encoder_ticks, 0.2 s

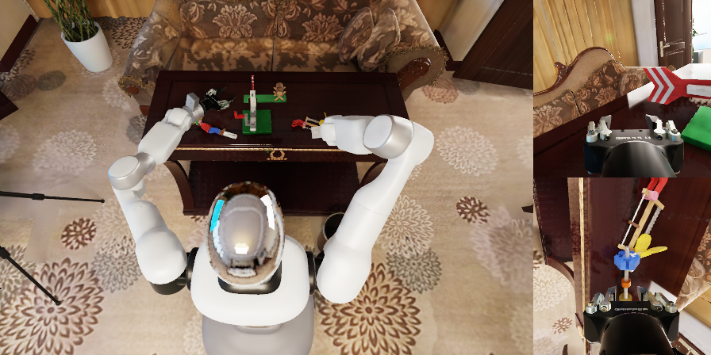R joints 70 70 -139 95 60 -30 -7, 654 -341 51, 61 -32 -73, 79 14 60, 38. L joints -12 -55 59 -47 -72 -7 24, 839 159 57, 76 -60 -23, -64 -75 -14, 63. Camera -162 -37 1054, 49 1 -87, 3 -100 1
2848,2848,467,3133,2733,1711,1971,38,1915,1421,2718,1510,1226,1972,2317,63

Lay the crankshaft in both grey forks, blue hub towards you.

2846,2848,467,3130,2732,1712,1970,38,1915,1421,2718,1510,1226,1972,2317,65
